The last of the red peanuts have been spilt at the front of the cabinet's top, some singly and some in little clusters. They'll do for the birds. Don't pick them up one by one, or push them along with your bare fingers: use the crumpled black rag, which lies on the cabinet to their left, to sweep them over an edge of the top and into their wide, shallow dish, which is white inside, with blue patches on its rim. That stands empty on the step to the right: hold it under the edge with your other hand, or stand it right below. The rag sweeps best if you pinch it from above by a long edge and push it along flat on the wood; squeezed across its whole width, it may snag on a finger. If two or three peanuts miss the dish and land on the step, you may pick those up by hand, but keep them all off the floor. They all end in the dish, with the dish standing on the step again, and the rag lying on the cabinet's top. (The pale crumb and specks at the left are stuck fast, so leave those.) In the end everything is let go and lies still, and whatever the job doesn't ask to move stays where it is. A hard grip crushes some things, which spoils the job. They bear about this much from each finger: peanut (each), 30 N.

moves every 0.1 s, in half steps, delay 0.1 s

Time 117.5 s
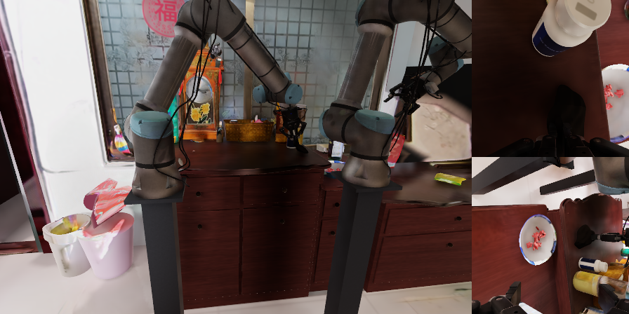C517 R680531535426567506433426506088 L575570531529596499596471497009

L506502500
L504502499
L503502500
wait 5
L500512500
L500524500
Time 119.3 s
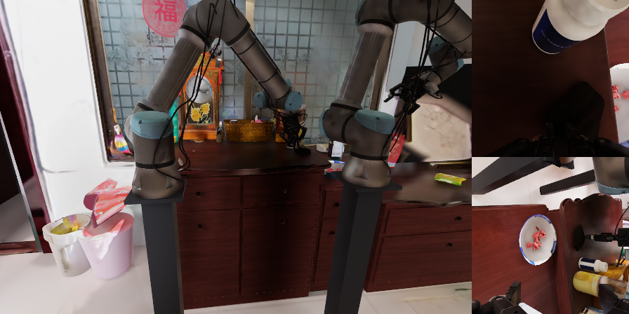C517 R680531535426567506433426506088 L575577531529596499596471497031

L484458498500500500519
L503418500500500500540
L523384503500498500540
L554360503500498500540
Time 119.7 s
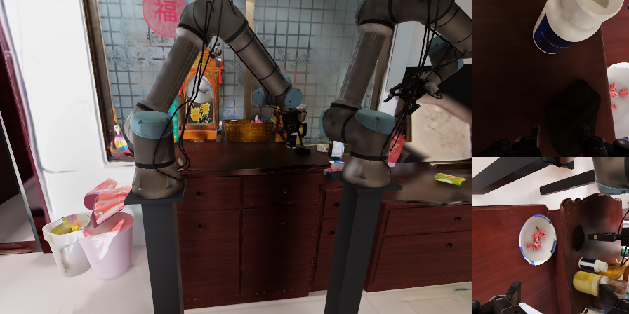C517 R680531535426567506433426506088 L575571531529596499596471497050

L583346502500498500537
L572380499500500500527
L554416498500500500512
L531450497
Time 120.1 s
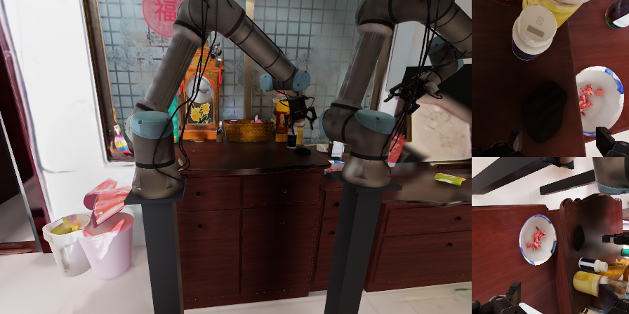C517 R680531535426567506433426506088 L583555531529596499596471497086

L516472499
L507484499
L503490500
L500494500
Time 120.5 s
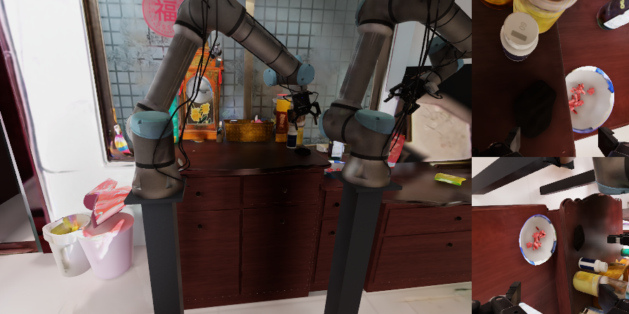C517 R680531535426567506433426506088 L585552531529596499596471497087

hold
hold
hold
hold
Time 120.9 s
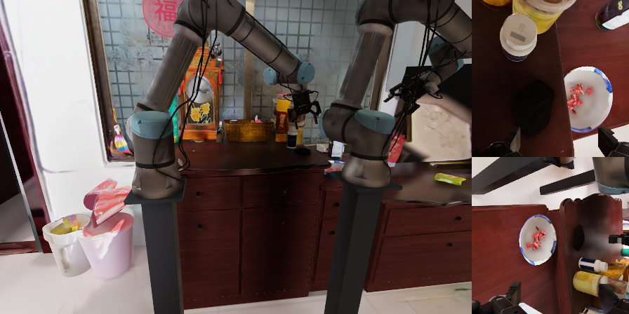C517 R680531535426567506433426506088 L585551531529596499596471497087

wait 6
L513500499
L524500499
L537500498
L545500495
L550500493
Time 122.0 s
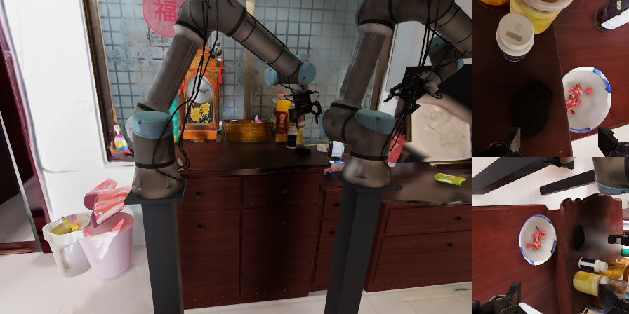C517 R680531535426567506433426506088 L588552531529596499596471497087

L551500495
L551500495
L548500495
L545500495
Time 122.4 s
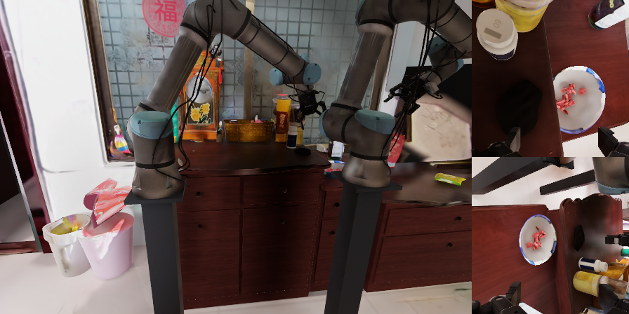C517 R680531535426567506433426506088 L594552531529596499596471497087

L542500495
L540500495
L537500495
L534500495
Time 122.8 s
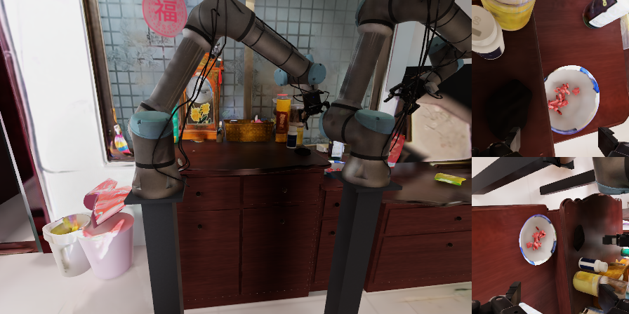C517 R680531535426567506433426506088 L598552530529596499596471497087

L531500495
L528500495
L526500495
L523500497
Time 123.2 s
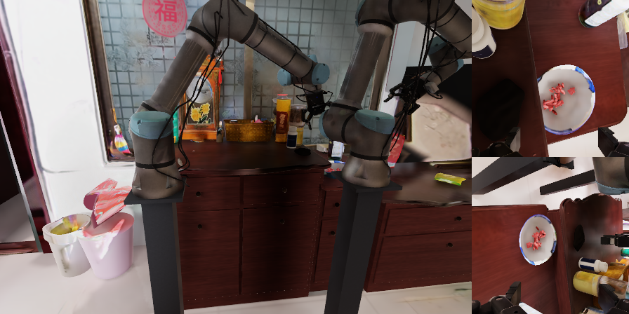C517 R680531535426567506433426506088 L602552530529596499596471497087

L521500496
L518500496
L517500497
L516500496
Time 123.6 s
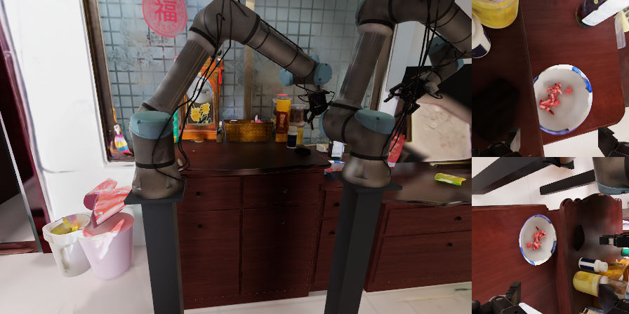C517 R680531535426567506433426506088 L604552530529596499596471497087

L514500497
L514502497
L513502496
L511502497
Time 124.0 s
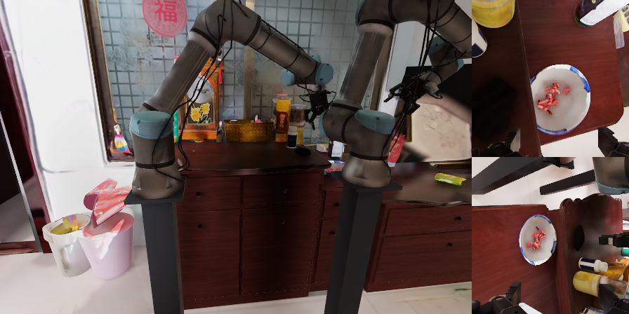C517 R680531535426567506433426506088 L605552529529596499596471497087

L511500497
L511500497
L511500497
L511500497
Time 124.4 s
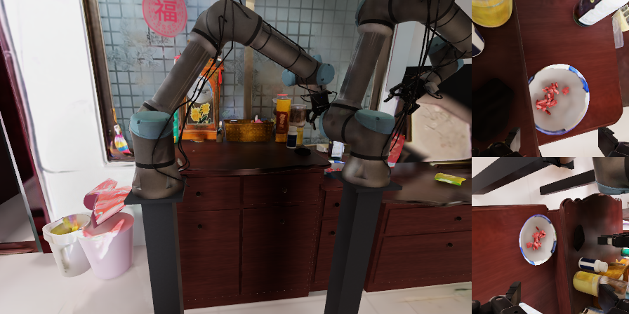C517 R680531535426567506433426506088 L606552529529596499596471497087

L511500497
L511500497
L511500497
L511500497
